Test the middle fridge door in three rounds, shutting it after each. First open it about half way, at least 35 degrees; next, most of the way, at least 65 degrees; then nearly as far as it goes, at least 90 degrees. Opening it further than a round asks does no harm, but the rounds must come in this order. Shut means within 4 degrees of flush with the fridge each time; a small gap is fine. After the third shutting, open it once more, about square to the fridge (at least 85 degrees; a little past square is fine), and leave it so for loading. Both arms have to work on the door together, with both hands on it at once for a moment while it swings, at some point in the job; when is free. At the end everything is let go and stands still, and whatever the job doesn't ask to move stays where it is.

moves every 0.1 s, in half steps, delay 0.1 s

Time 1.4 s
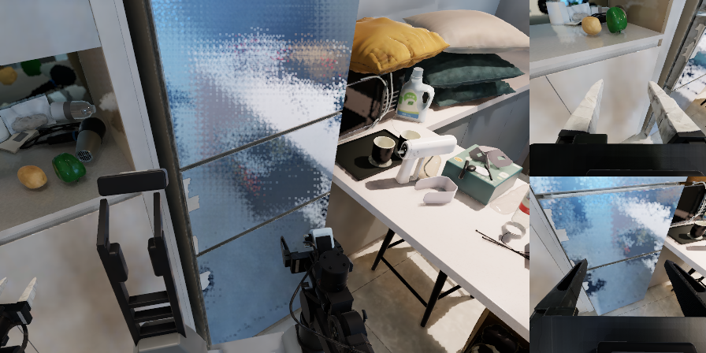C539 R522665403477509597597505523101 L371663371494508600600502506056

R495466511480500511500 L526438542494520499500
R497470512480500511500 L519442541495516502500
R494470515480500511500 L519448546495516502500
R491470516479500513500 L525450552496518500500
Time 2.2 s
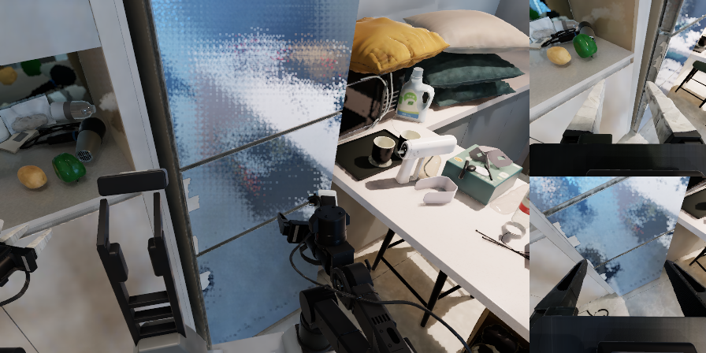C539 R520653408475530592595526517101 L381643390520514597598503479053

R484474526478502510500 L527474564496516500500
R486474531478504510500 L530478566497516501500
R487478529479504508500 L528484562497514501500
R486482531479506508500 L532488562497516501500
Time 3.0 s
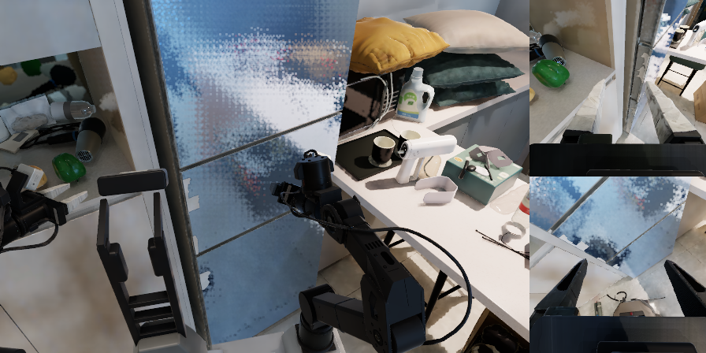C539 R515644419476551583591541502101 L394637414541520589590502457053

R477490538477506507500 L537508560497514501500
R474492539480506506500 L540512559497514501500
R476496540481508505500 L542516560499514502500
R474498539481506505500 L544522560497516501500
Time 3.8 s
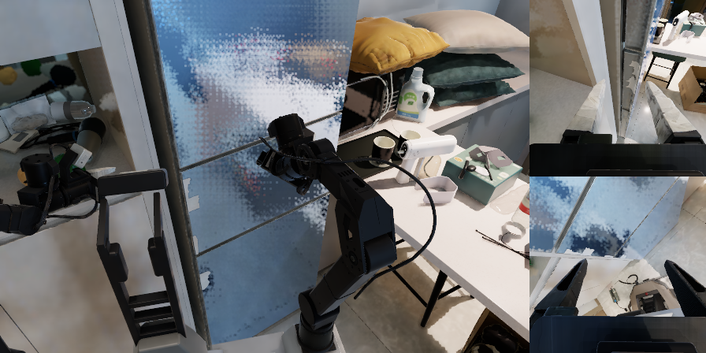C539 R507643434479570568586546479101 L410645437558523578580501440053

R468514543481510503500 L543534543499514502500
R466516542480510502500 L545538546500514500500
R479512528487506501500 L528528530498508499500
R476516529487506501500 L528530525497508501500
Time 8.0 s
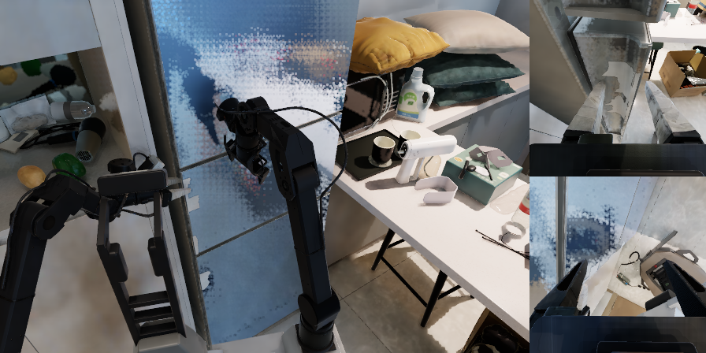C539 R487660456494592538574530440101 L442675460577527558560500420052

hold
L497500497500500500478
L493500495500500500478
L493500495500500500471
L497500497500500500481
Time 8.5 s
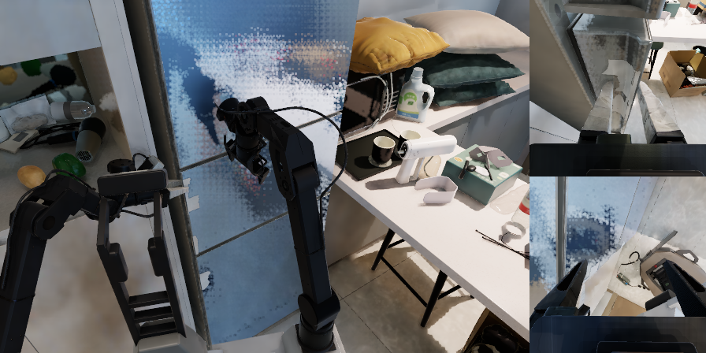C539 R487660456494592538574530440101 L442675459577527557560500420028

L498498499500500500490
L494500504
L494500504
L494500504
L494500504500496500491
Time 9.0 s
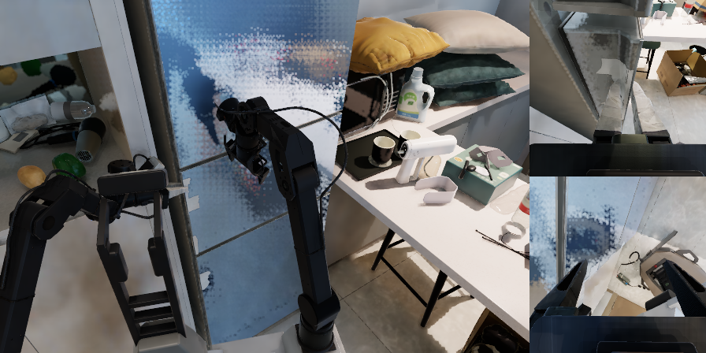C539 R487660456494592538574530440101 L442675458578527556558499419015

L494500504500496500491
L492498508
L492498508
L492498508
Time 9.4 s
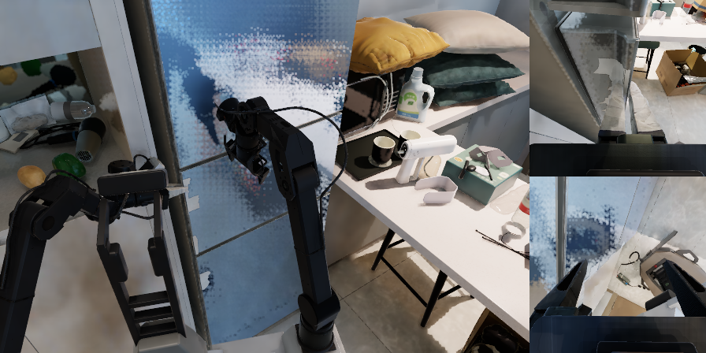C539 R487660456494592538574530440101 L443675458579527555558499418009

L492498508
L492498508
L492498508
L492498508
L492498508
L492498508
L492498508
L492498508
L492498508
L501498494502494501500
L511498481502492501500
L515498476500494500491
L519498471498500499491
L520498469
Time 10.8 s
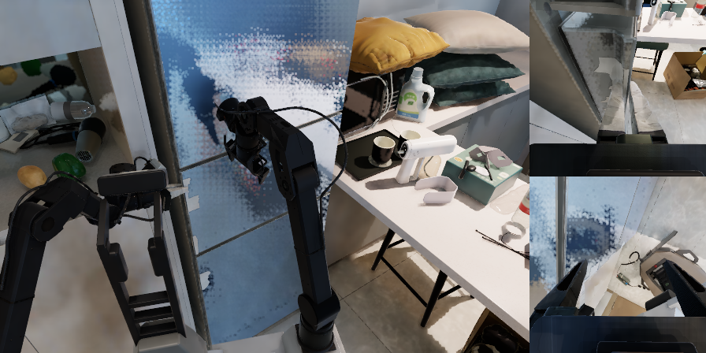C539 R487660456494592538574530440101 L443675458574526562564501424010

L520496469496504498491
L523496467496506498490
L524496465496506498490
L529496458496506498490
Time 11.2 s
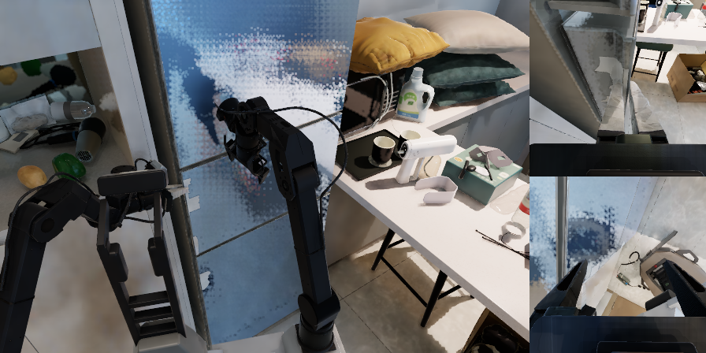C539 R487660456494592538574530440101 L443675457571526565567502426011

L533496453496506498490
L545496441498504499490
L550498441498496499491
L556498437498492499491
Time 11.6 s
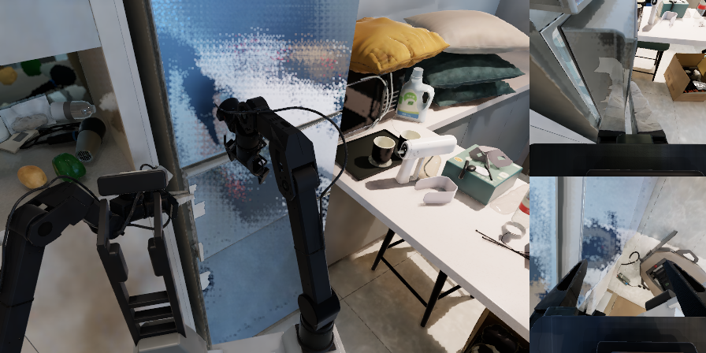C539 R487660456494592538574530440101 L449675449570527566568500427010

L559498434500490500491
L554500441500492500491
R500504500498502499500 L558500442501494498491
R500508500496500498500 L560498443499492497491
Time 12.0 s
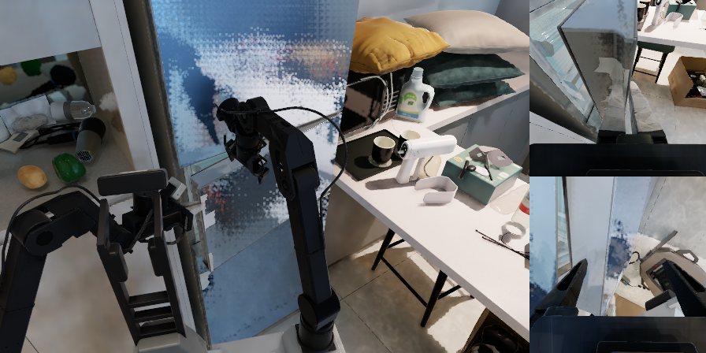C539 R487660456494592538574530440101 L458675439563528572575501434010

R500510500497500497500 L559498445498492499491
R501532498490500489500 L560498448500494500491
R502552496484498482500 L561498450500494500491
R502566496481498479500 L550498461501496498491
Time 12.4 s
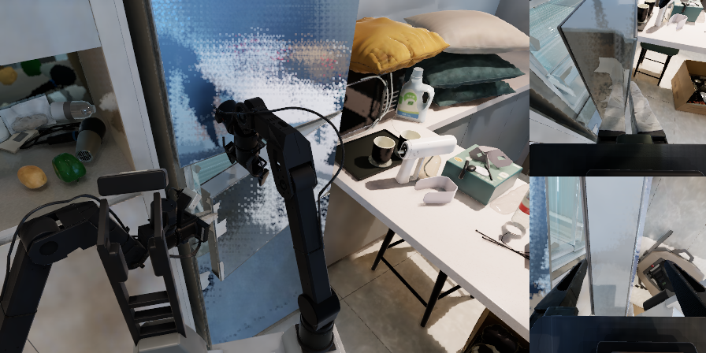C539 R487663456499594535575524438101 L467675431557528578581501441010

R503568497481498479500 L537498470501500498491
R504554495484498482500 L523498482
R504542495489498486500 L519498486498502499491
R504522495494498493461 L519498486498502499491
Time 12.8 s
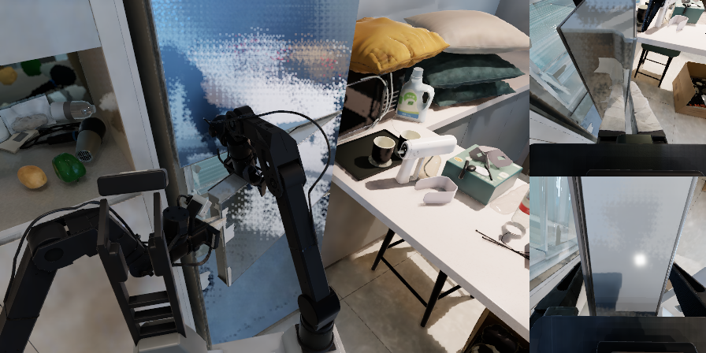C539 R488673455510596525578508438101 L472675426554527579582501443010

R505510493496498498461 L520498485501500498491
R509502493498498499476 L522496484
R516500487498496499492 L525496483501500498491
R521500483498494499492 L532496477498498499491
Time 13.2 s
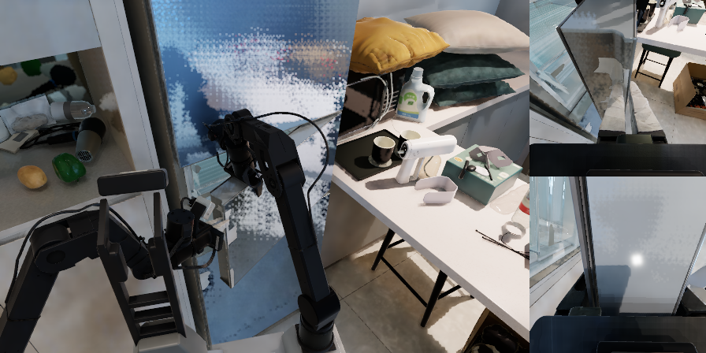C539 R488675455512596524579506438071 L475675425553527581584501445010

R524500480498492499492 L537496475498496499491
R527500479498492499490 L541496472501496498491
R529500478500492500490 L543496471501496498491
R529500478500492500490 L545496472501496498491
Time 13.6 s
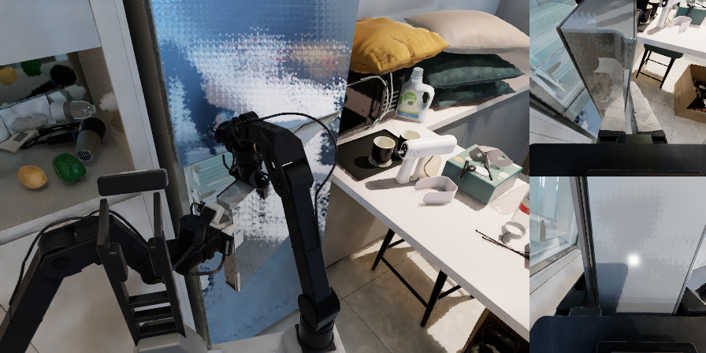C539 R493675451511596524581505442071 L480675421548528583586501449010

R530500476500490500490 L545496472501496498491
R529500478500490500490 L545496472501496498491
R531500479498492499490 L547496472500494500491
R531500479498492499490 L543498475498494499491
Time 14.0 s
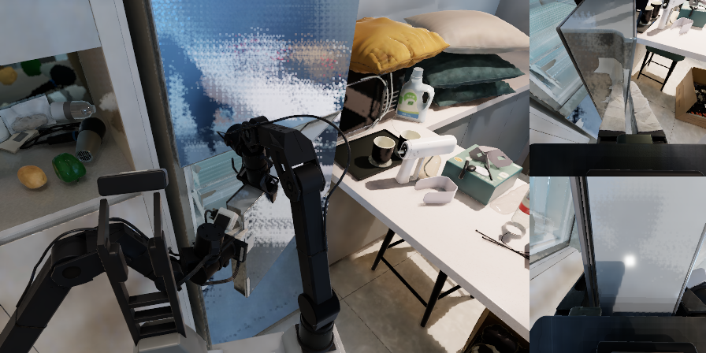C539 R498675447510596525585505447071 L488675416544527586589501454010

R528500480500492500490 L543496475501496498491
R528500481500492500490 L542496479501496498491
R527500483499492502490 L539496480501496498491
R524500484499494502490 L532496481499498497540
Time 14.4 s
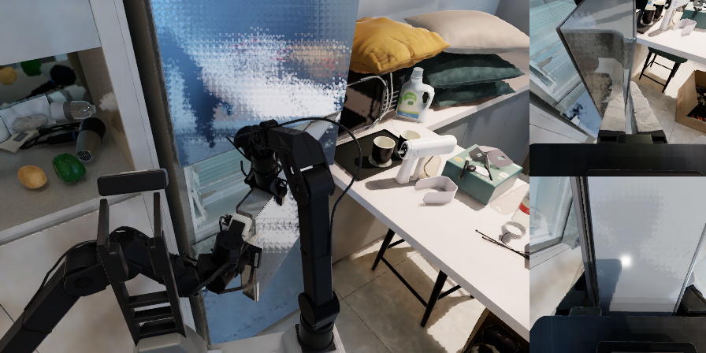C539 R503675444509596525588505452071 L495675413539527588591502459010

R522500485500494500490 L522496484498498499540
R522500485500494500514 L512498472500500500534
R523498486500494500500 L506500457500504500514
R537498481500492500500 L505506454497506501500
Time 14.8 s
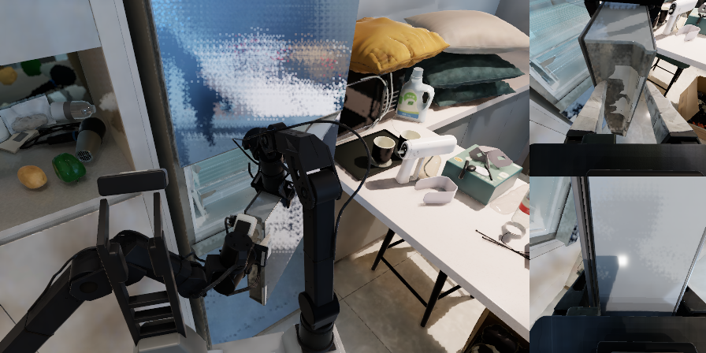C539 R507675442508597525590504457079 L496674411535526590593501464050

R546498479498490499491 L502506466497506501500
R536498483500494500490 L503500477
R532498486501496498494 L505502485
R530498487499494497500 L507504488
